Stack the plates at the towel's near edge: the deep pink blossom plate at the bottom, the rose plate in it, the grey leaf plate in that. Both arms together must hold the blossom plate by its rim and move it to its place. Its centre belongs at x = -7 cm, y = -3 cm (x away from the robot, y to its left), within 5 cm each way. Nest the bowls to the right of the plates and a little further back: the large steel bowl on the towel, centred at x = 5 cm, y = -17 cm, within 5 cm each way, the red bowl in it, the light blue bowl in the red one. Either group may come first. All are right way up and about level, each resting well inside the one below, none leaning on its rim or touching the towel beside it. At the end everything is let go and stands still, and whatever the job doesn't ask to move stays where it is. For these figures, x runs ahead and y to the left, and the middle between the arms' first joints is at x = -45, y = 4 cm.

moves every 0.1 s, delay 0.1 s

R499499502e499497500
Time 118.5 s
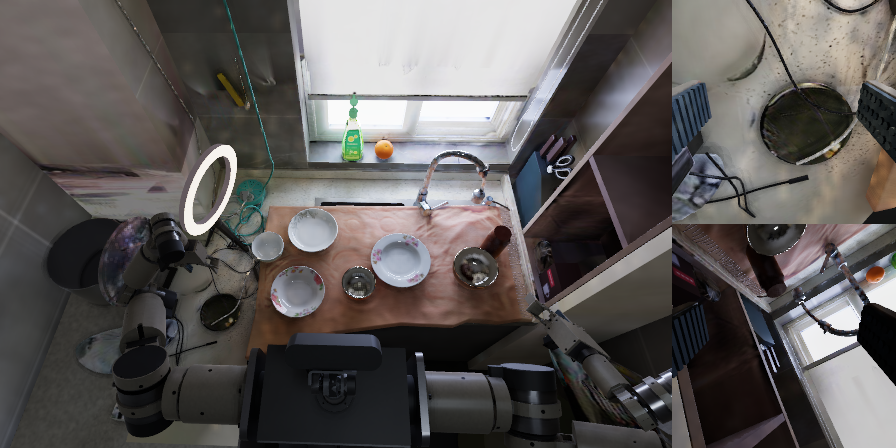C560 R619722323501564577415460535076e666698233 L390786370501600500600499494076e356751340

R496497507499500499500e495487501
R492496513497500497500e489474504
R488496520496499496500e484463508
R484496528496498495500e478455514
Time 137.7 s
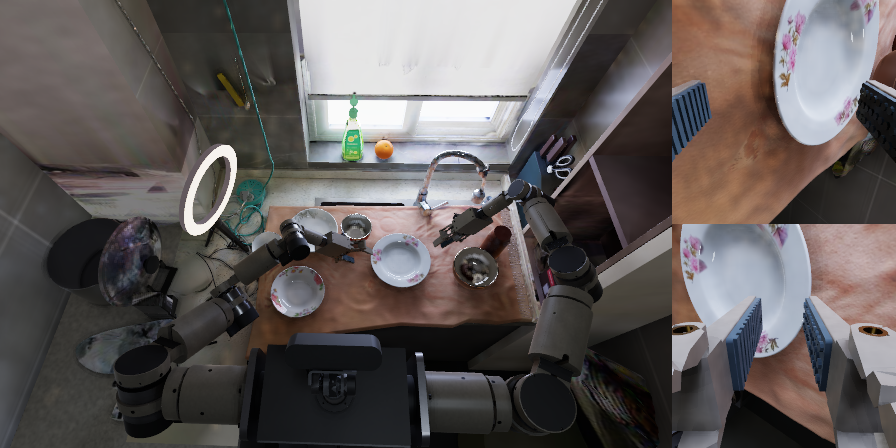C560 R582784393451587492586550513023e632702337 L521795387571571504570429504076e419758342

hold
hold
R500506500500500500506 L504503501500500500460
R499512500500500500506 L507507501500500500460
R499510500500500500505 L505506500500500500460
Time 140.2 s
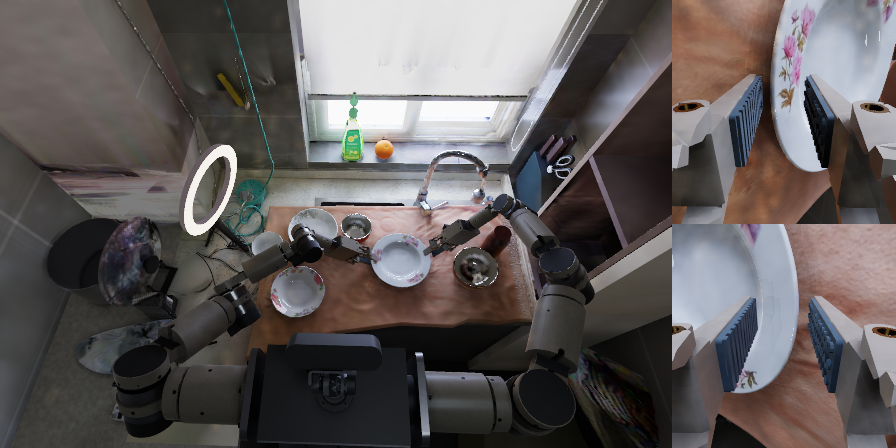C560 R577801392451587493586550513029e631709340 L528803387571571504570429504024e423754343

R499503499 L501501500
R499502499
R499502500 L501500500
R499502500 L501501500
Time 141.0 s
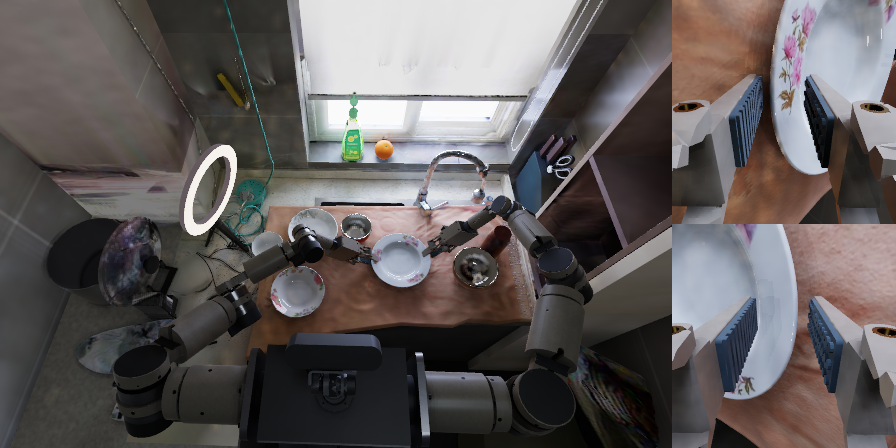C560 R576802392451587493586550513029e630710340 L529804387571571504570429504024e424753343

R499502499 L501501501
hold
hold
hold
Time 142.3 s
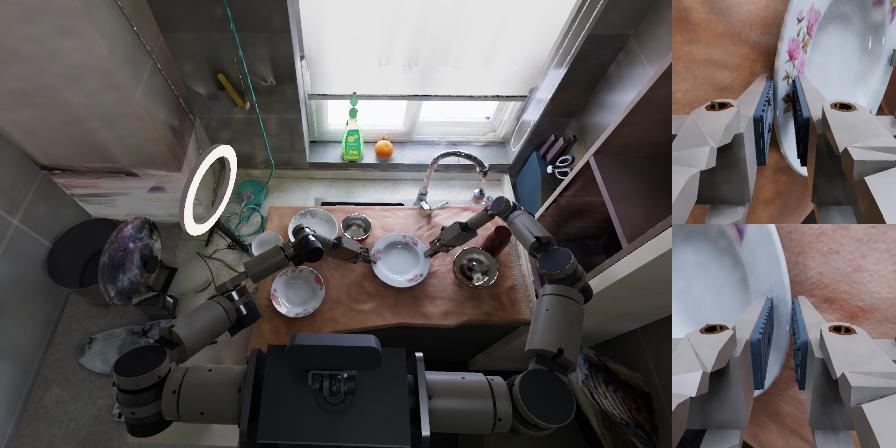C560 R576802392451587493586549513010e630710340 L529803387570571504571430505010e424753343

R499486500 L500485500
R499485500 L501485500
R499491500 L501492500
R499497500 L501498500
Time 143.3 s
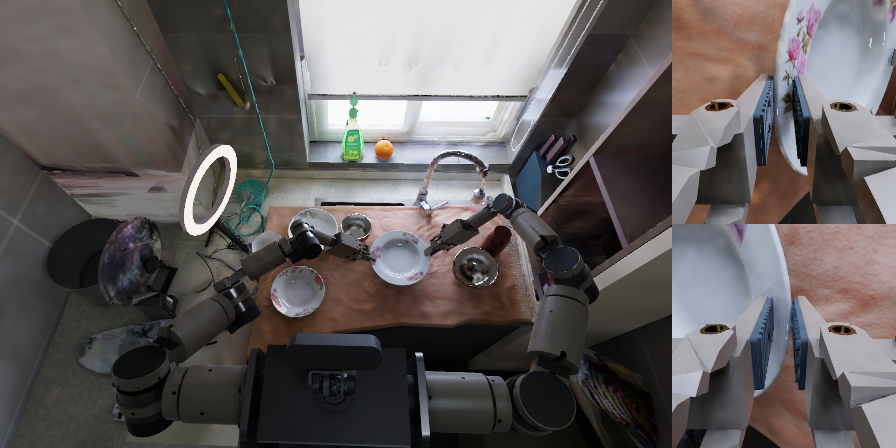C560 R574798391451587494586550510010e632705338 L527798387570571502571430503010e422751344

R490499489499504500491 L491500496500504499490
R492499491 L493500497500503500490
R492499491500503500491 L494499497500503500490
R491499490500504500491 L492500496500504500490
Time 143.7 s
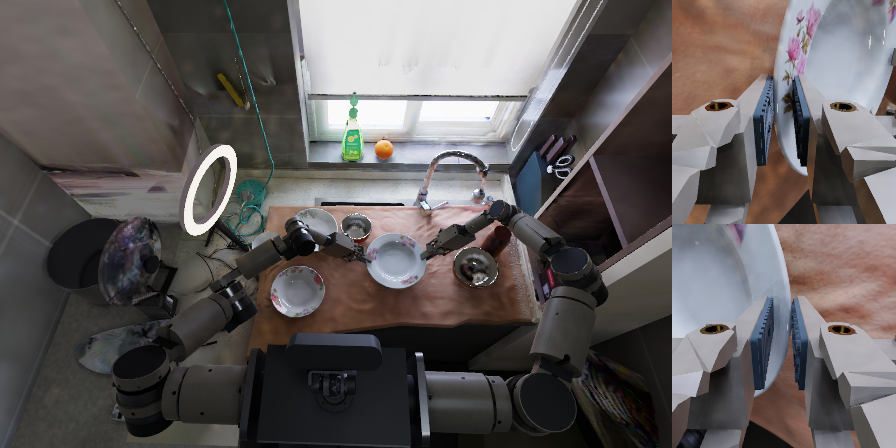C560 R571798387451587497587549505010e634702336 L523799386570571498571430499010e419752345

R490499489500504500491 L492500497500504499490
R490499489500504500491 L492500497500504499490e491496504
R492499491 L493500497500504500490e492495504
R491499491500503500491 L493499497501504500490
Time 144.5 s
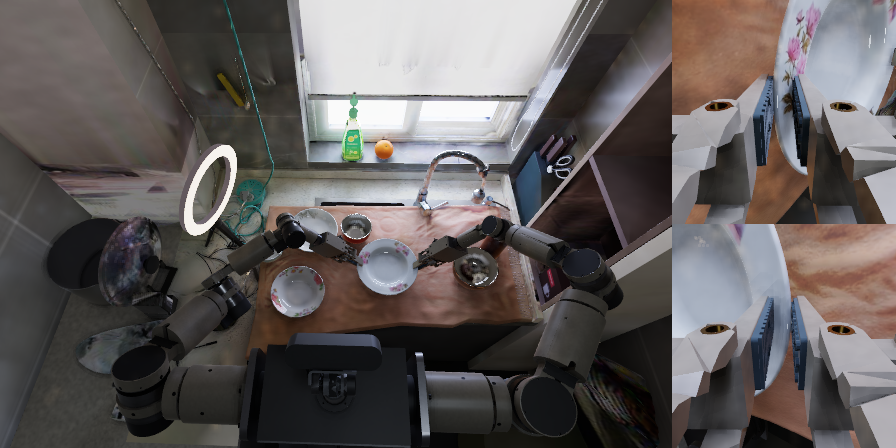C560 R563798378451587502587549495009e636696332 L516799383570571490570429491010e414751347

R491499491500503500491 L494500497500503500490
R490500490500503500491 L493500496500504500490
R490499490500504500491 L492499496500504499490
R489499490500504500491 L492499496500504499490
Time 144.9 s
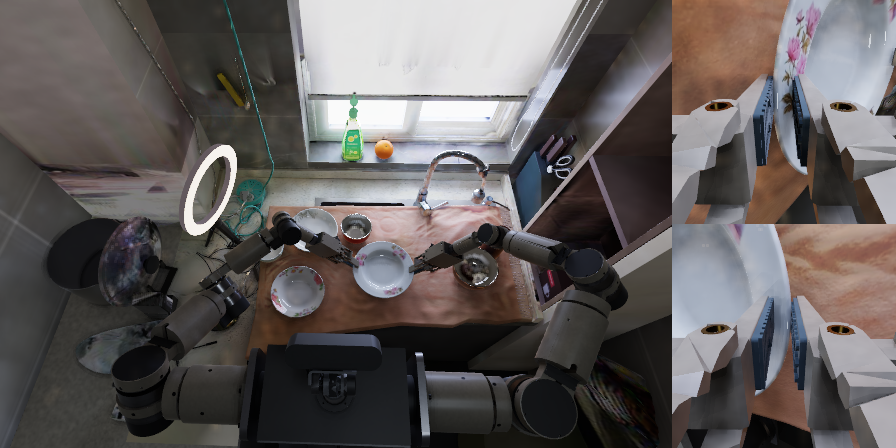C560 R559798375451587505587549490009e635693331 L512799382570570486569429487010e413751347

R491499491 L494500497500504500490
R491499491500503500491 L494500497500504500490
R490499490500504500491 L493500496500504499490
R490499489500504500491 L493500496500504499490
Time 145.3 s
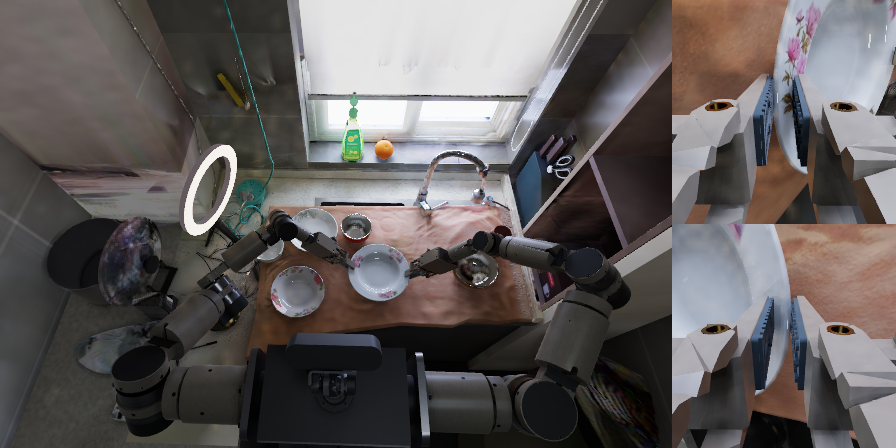C560 R556798371452587507586549485009e634691330 L509799380569570482568429483010e411750348

R490500490500503500491 L493500496500504500490e494494503
R490500491500503500491 L494499497500503500490e494494503
R491499492500503500491 L494499497500503499490
R492499492500503500491 L495500497500503499490
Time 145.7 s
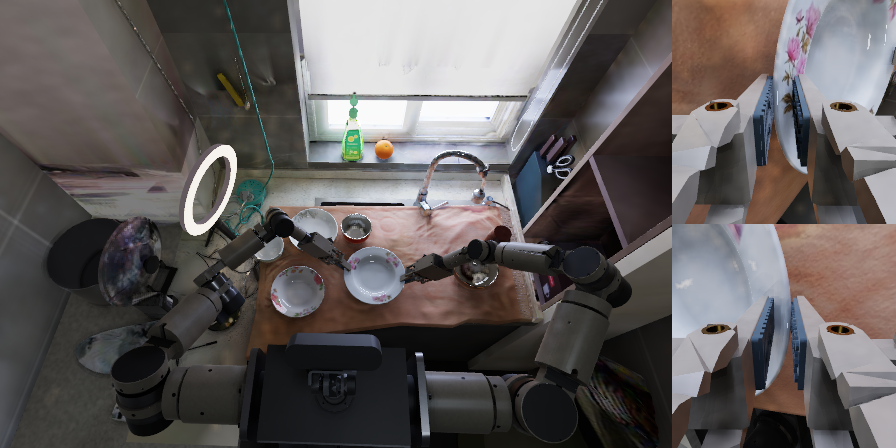C560 R552798367452587510585549481009e631688330 L505800379568570478567429480010e409749349

R492499493 L496500497500503500490
R492499493500502500491 L496500497500503500490
R493500494500502500491 L496499497
R494500495500502500491 L497499497500502499490
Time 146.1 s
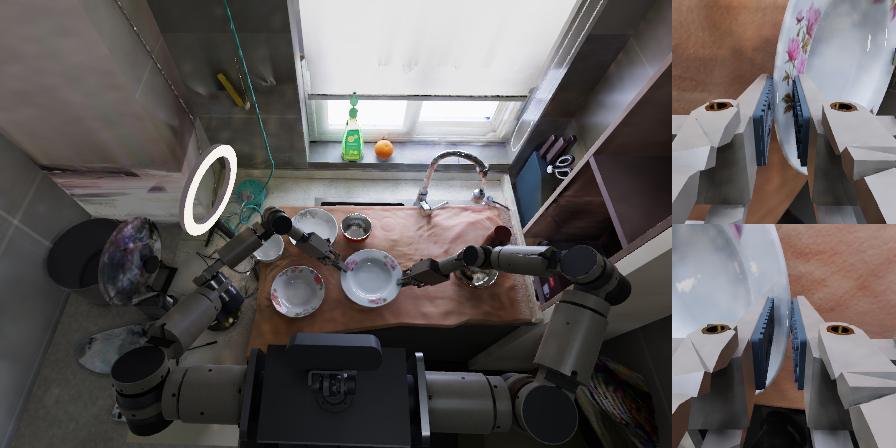C560 R549798364453588511585548478009e629687329 L503800378567570476567429477010e409749349

R495499495 L498500498
R495499496500502501491 L498499498500502500490
R496499498 L499499498
R497501499 L500501499
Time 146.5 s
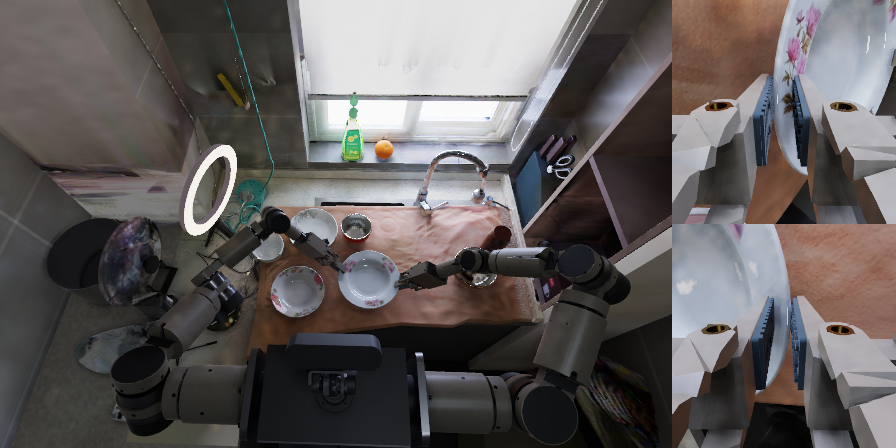C560 R547798362453587512584549476009e628686330 L502800377566570474566429476010e408749349

R497502499 L500503499
R497503498 L500503499500501499490
R497502498500501500492 L500502498
R498502498 L500502498
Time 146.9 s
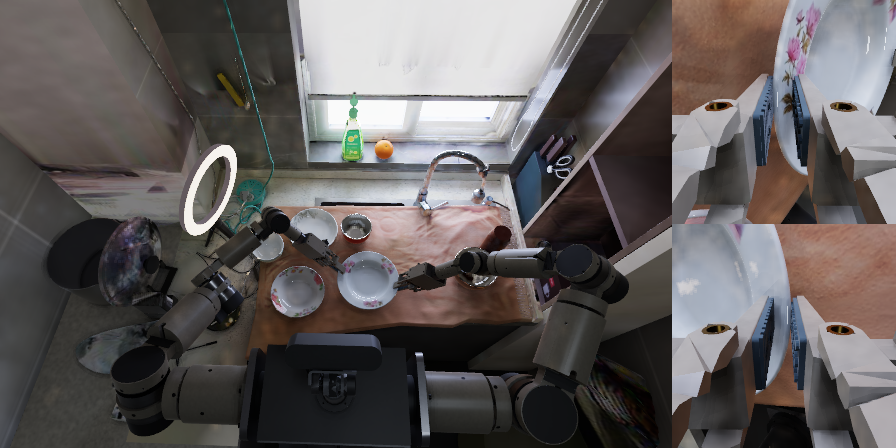C560 R547800361453587512584549475009e627686330 L501801377566570474565429475010e408749349

R498502499 L500502499499501500490
R498502499 L500502499e502496501
R498501499
R498501500 L500501499
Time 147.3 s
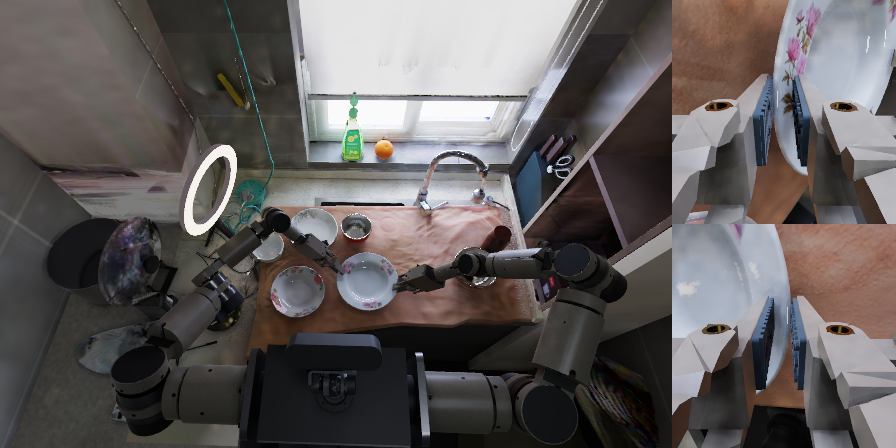C560 R546801361453587513584549474009e626687331 L501802377566570473566429476010e408749349

R498501500500501500492 L500501499
R498501499 L500501499500501499490
R498501499 L500501499
R498501499 L501501499
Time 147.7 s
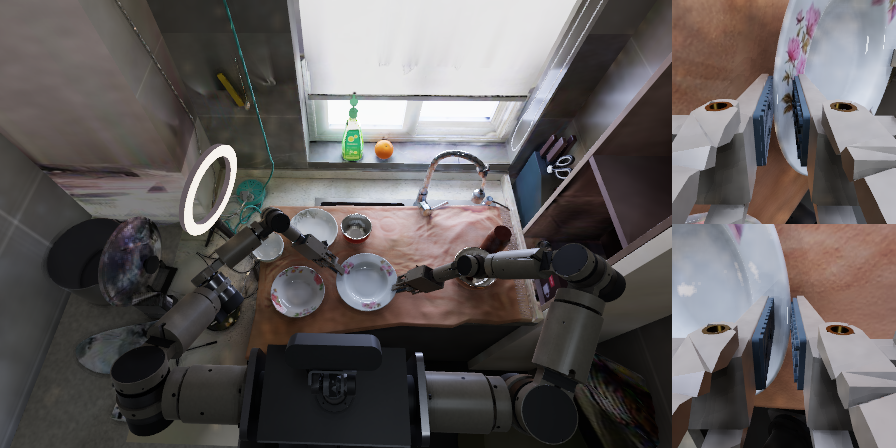C560 R546801361453587513583548473009e626687331 L500803377566570472565428475010e408749349

R498501499 L501501499
R498501499 L500501499500501500490
R498501499 L500502499
R498502499500501500492 L501501499
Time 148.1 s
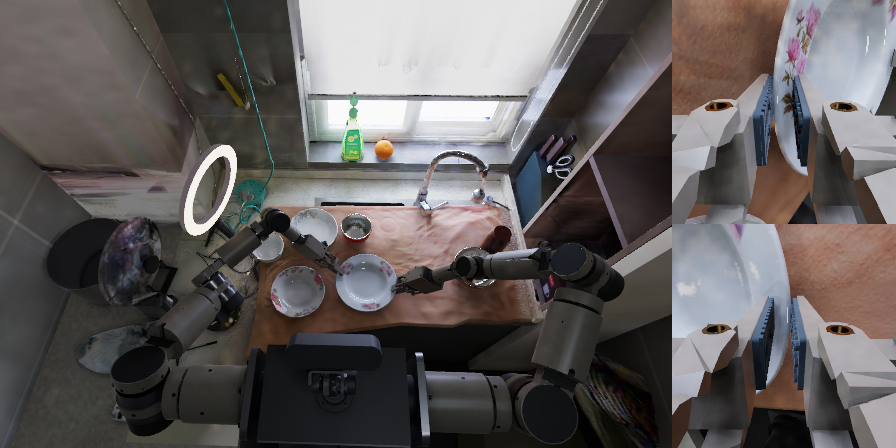C560 R545802360453587513583548473009e625687331 L500804377566570472565428475010e408749349

L501501499
hold
hold
hold
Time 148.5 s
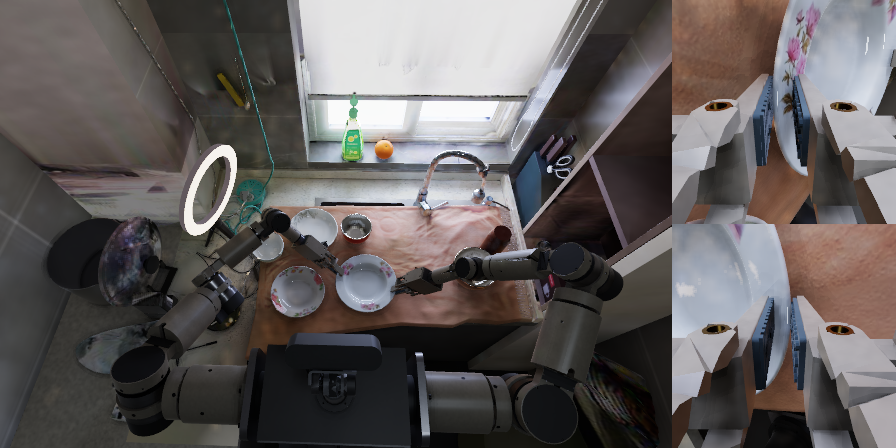C560 R545803360454588513583548473009e625687332 L500804377566570472565428474010e408749349

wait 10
R499499501501500500518 L501499499500501500516
R499499501501500500518 L501499499500501500516
R499499500500500500514 L501499499500500499513
hold
hold
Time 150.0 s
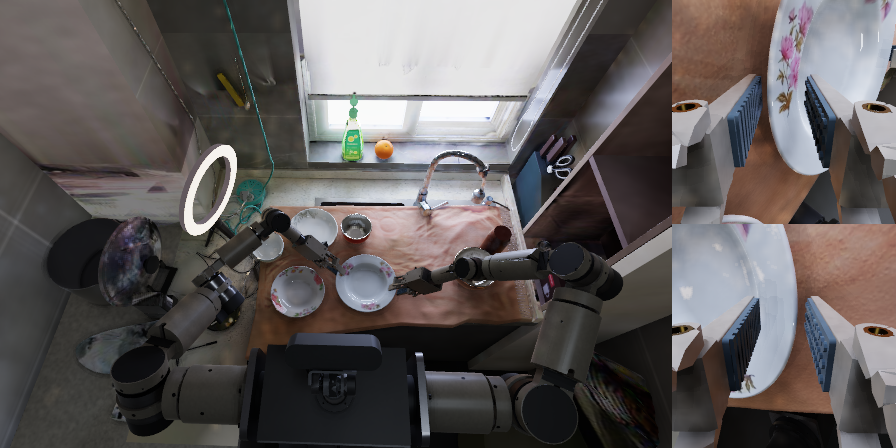C560 R545802360453587514583548473025e625687331 L501804376566569471564428474025e408749349

hold
hold
R502495500 L498494501
R504490499 L495489502
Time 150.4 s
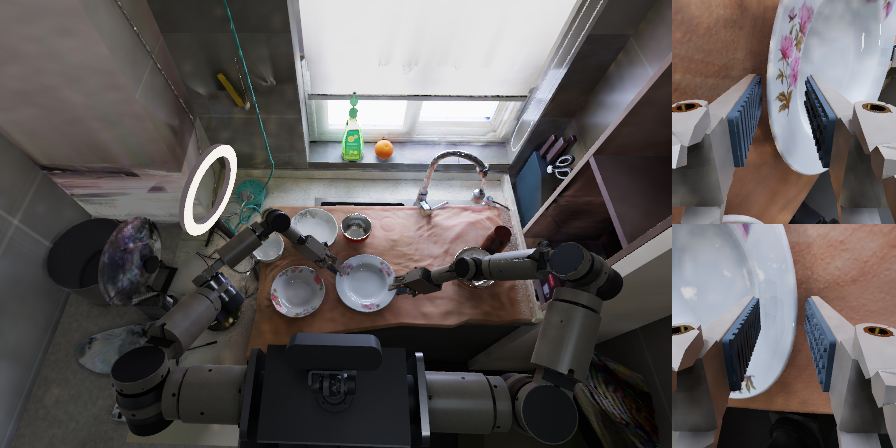C560 R545801360453587514583548473025e625686331 L500803376566569471564428474025e408749349

R504488499 L494487502
R504488499 L495487502
R504488500 L495488503
R504488500 L494488503
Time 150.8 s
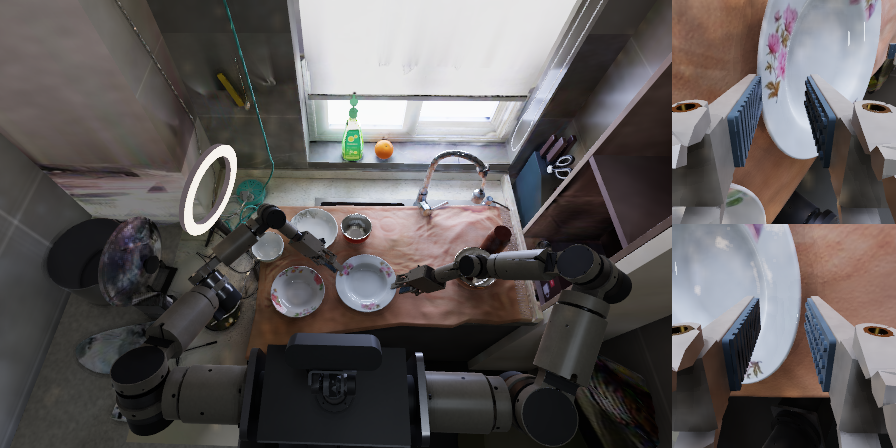C560 R546796359453587514583548473025e626683328 L498798377566569471564428474025e406747350

R504488499 L494487502
R503491499 L496490502
R501496500 L498496501
hold
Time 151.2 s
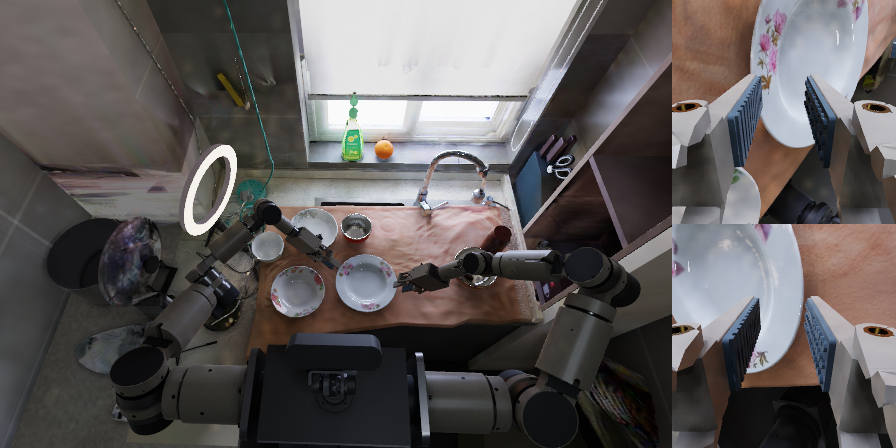C560 R547793359453587514583548473025e627680325 L496794378566569471564428474025e405745351

hold
hold
R508504501501496496500e494496499
R530510506504488485500e478485494
R558509517508480472500e459473486
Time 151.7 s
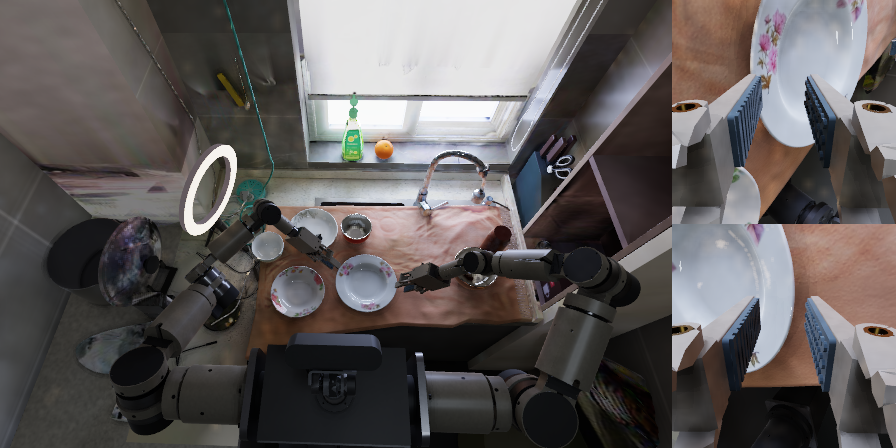C560 R554795360462592512590540481025e621676323 L496794378566569471564428474025e405745351

R581495529510477464500e448468478
R589475537510480462500e446470472
R578460536508485467500e453477472
R549465524505492479500e469487480
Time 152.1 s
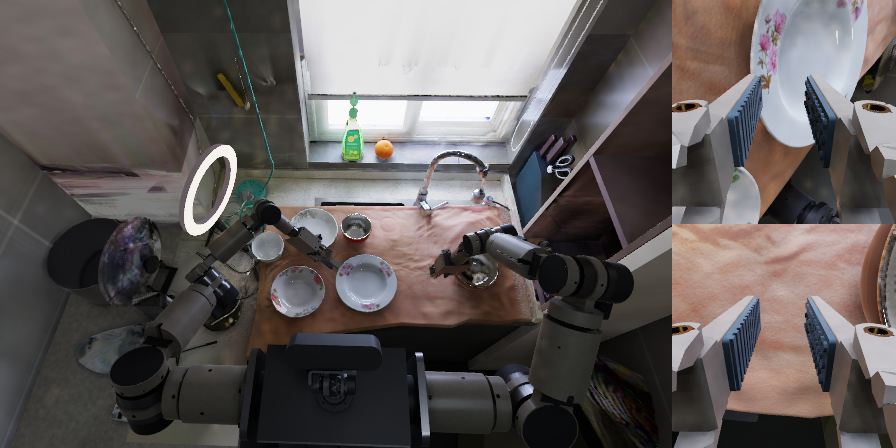C560 R589787372509598518599488512025e604666316 L496794378566569471564428474025e404745351

R518485509502497492500e488495492
R503497502
R500500500
hold
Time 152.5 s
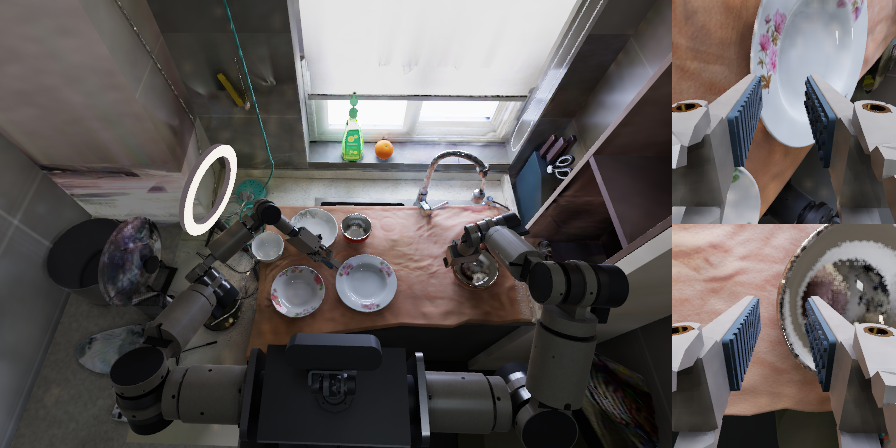C560 R594783374516597520597481514025e598664312 L496794378566569471564428474025e404745351

hold
R500506500500500500510
R501510500500500500510
R502511500500500500508
R502510500
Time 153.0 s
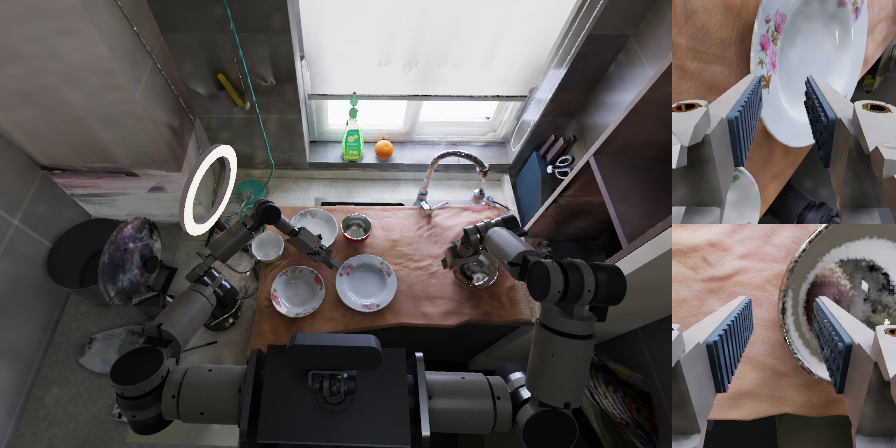C560 R594786374516597520597481515035e598665314 L496794378566569471564428474025e404745351

R501509500
R501508500
R501506499
R501505499
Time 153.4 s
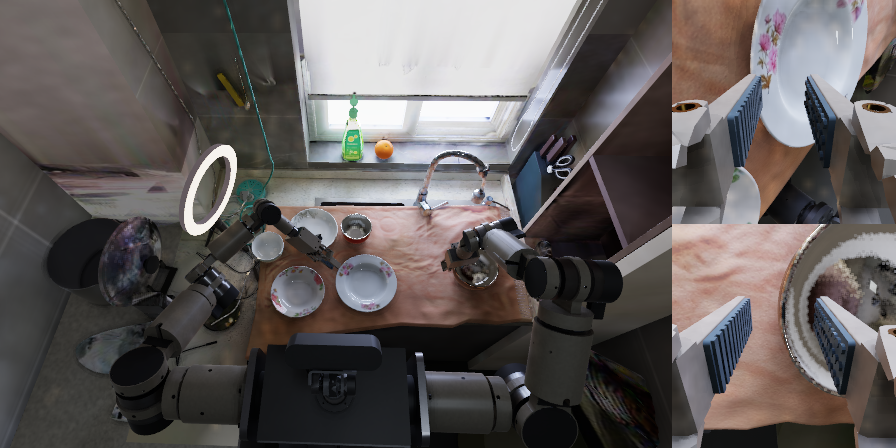C560 R594789374516597520597481515035e598666316 L496794378566569471564428474025e404745351

R501506500
R501506500
R501505500
R501504500
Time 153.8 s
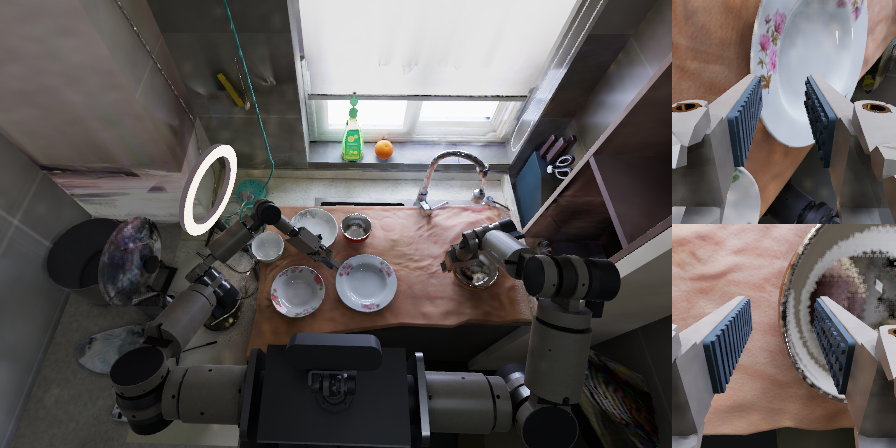C560 R594792374516597520597481515035e598667317 L496794378566569471564428474025e404745351

R501504500
R501504500
R501503500
R500503500
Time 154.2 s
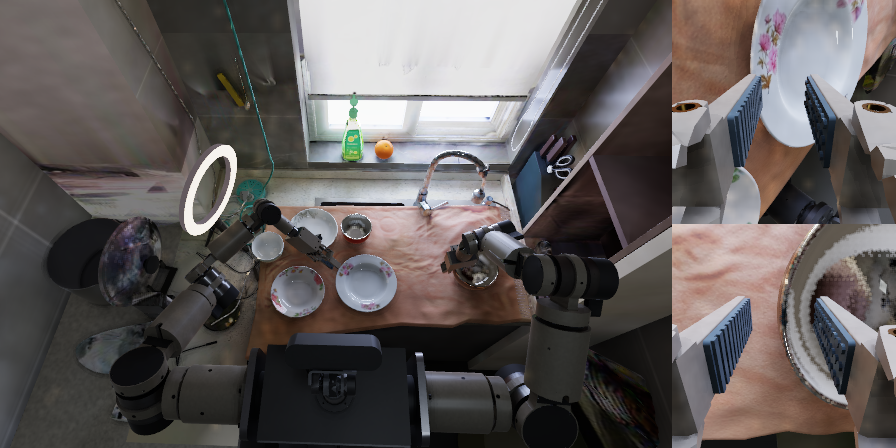C560 R595793375516597520597481515035e598668318 L496794378566569471564428474025e404745351

R500503499
R501503499
R501502500
R500502500
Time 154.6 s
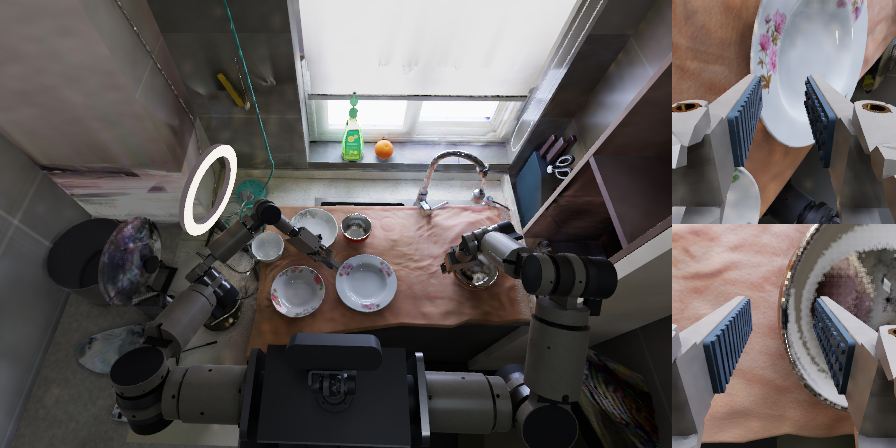C560 R595794374516597520597481515035e598669318 L496794378566569471564428474025e404745351

R500503500
R501503500
R501502500
R500502500
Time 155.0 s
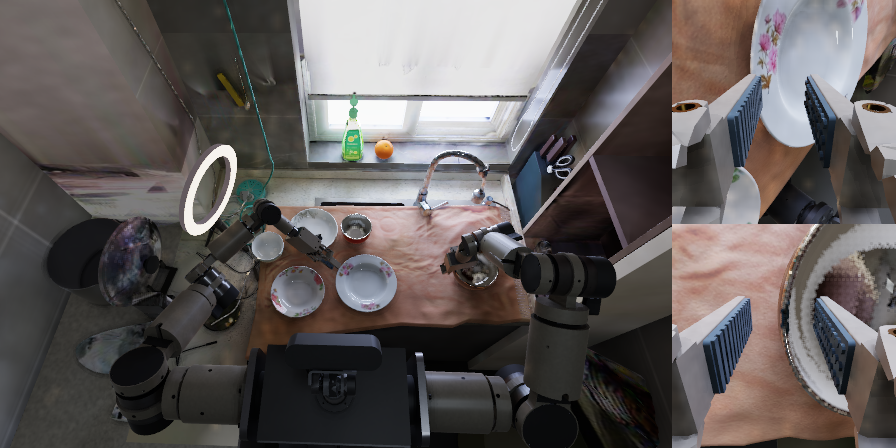C560 R595795374516597520597481515035e598669319 L496794378566569471564428474025e404745351

R500503500
R501503500
hold
hold
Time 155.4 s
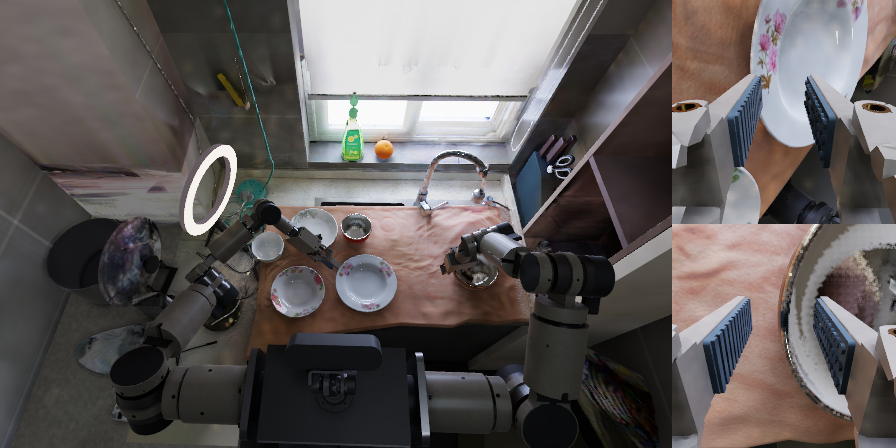C560 R595796375516597520597481515035e598670319 L496794378566569471564428474025e404745351

hold
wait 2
R500500500500500500465
R500500500500500500465
R500500500500500500476
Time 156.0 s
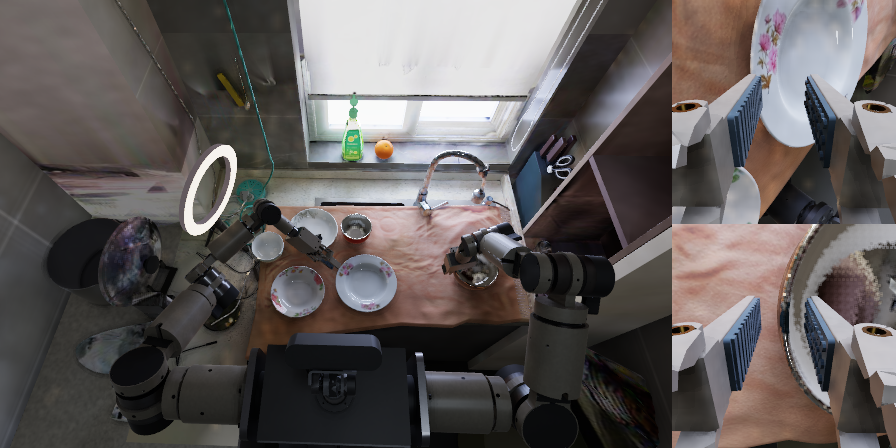C560 R595796375516597520597481514008e598670319 L496794378566569471564428474025e404745351

R500500500500500499493
R500500500500500500493
R500500500500500500493
R498494498
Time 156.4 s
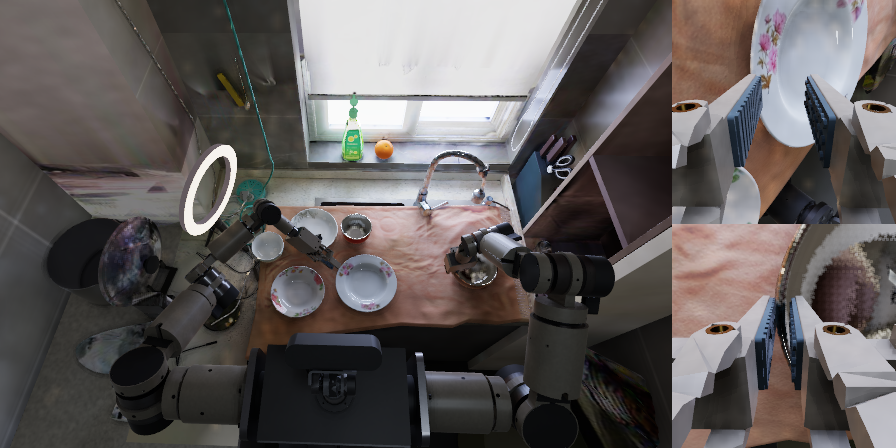C560 R595796374516597520597481515007e598669319 L496794378566569471564428474025e404745351

R496489496
R496487496
R496487496
R495487496
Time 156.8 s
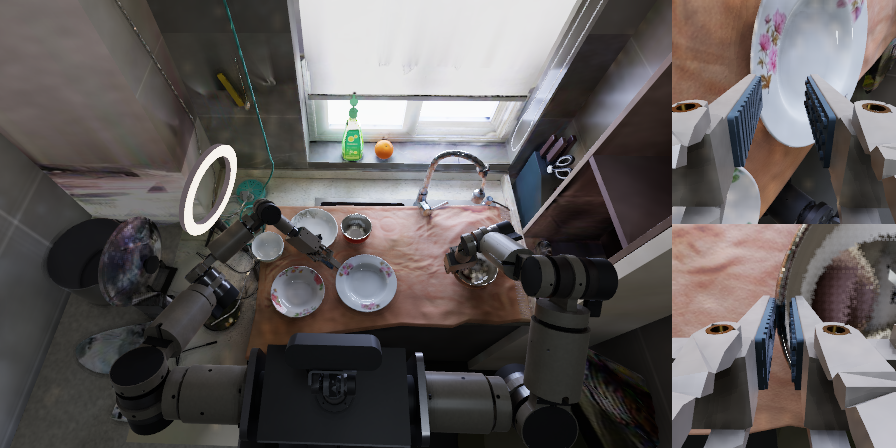C560 R594791373516597520597481514007e597667316 L496794378566569471564428474025e404745351

R496490497
R499495499
hold
hold
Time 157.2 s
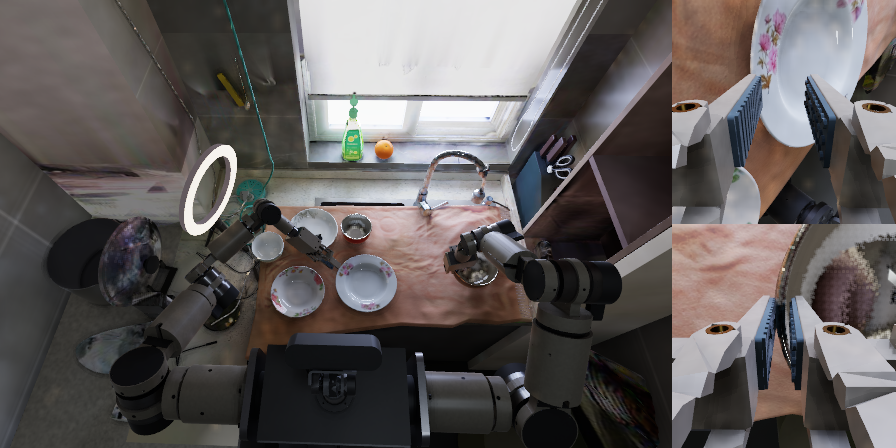C560 R593788372516597520597481514007e596666314 L496794378566569471564428474025e404745351

hold
R489501507500495500493e495503503
R459502521501481499493e482510511
R424504530501467498493e469519517
R402506526500462499493e463525519
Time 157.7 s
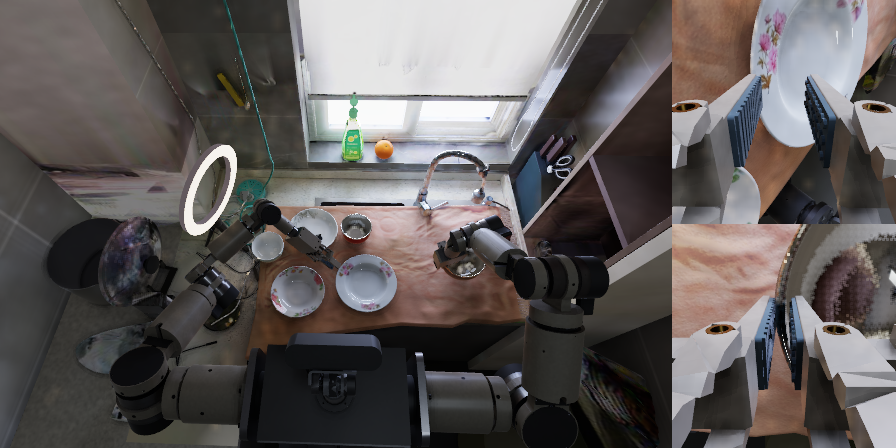C560 R576789381512596525589479540007e590669317 L496794378566569471564428474025e404745351

R404506515500465501493e466525515
R434505505500477501493e478517509
R473502500500492501493e491507504
R495501500
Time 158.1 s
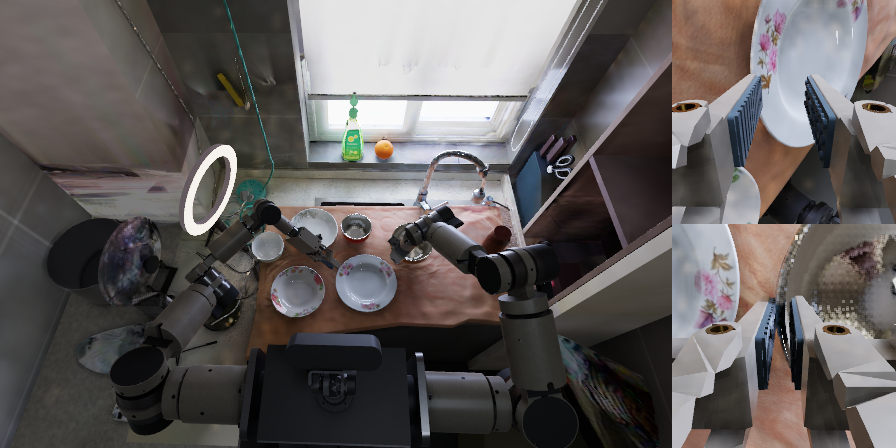C560 R548791385501596527570480568007e580676323 L496794378566569471564428474025e404745351

hold
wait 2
R500502500
R500503500
R500504500
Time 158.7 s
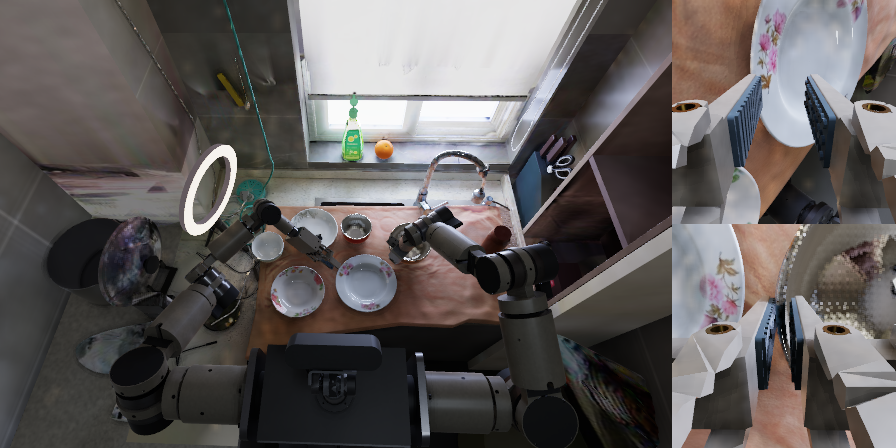C560 R548791385501596527570480568007e580677323 L496794378566569471564428474025e404745351

R500504500
R500503500
R500503500
R500503500
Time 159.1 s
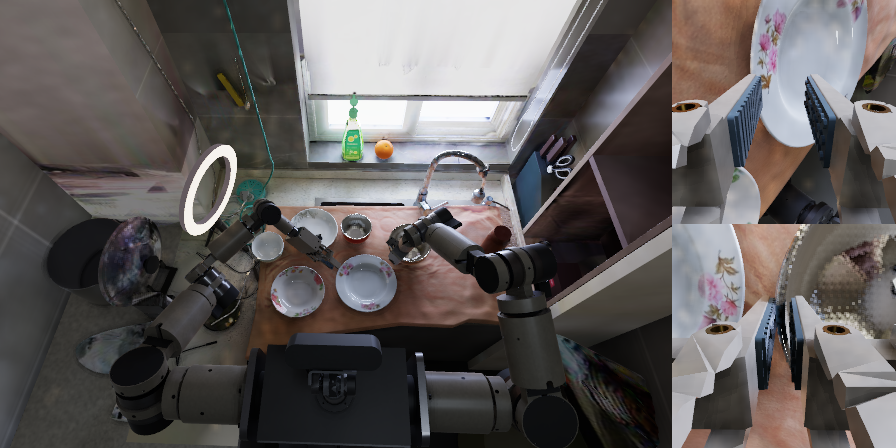C560 R548793385501596527570480568007e580677323 L496794378566569471564428474025e404745351

R501503500
R501503500
R500502500
R500502500500500501493
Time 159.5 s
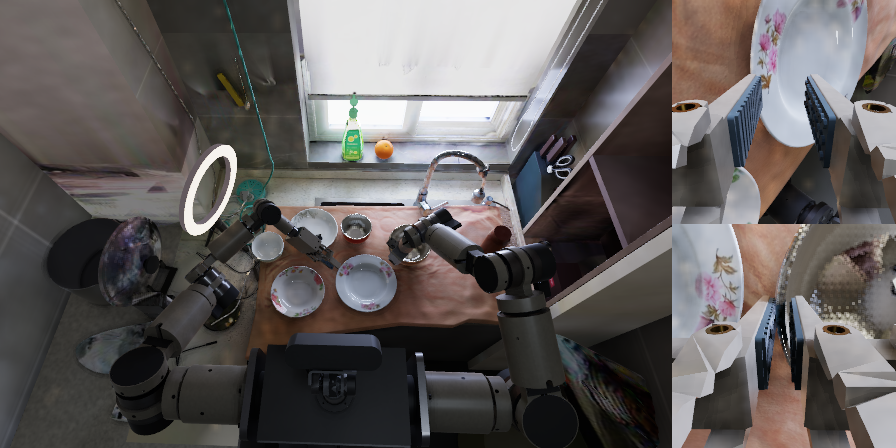C560 R548794385501596527570480568007e580678324 L496794378566569471564428474025e404745351

R500503500
R500503500
R500502500
R500502500
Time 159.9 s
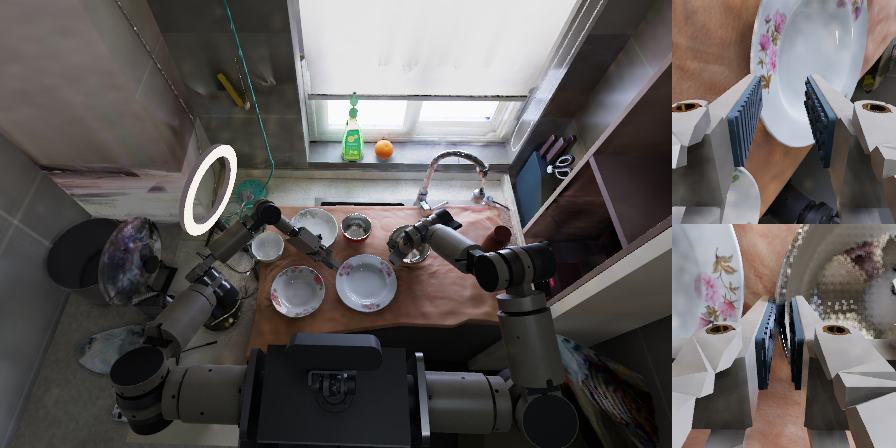C560 R548795386500596527571481568007e580678324 L496794378566569471564428474025e404745351

R500503500
hold
hold
hold
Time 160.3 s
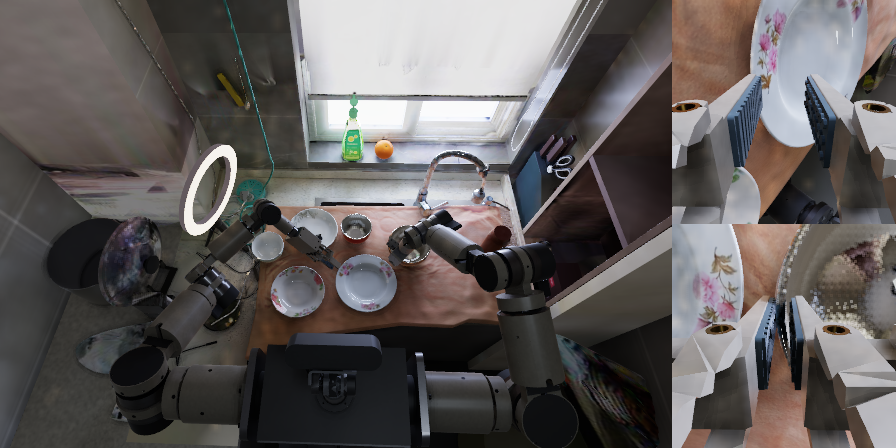C560 R548795386500596527571481568007e580679325 L496794378566569471564428474025e404745351

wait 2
R500500500501500500517
R500500500501500500517
R500500500500500500514
hold
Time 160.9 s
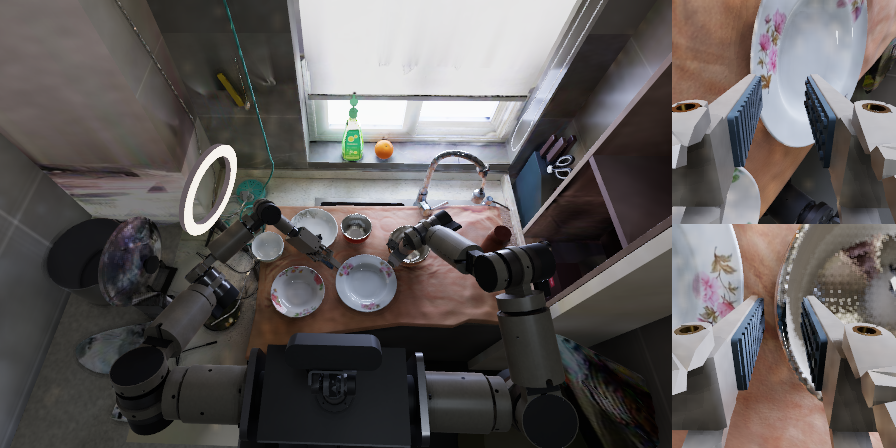C560 R548796386501596528571480568023e580679324 L496794378566569471564428474025e404745351

hold
hold
hold
R500494500
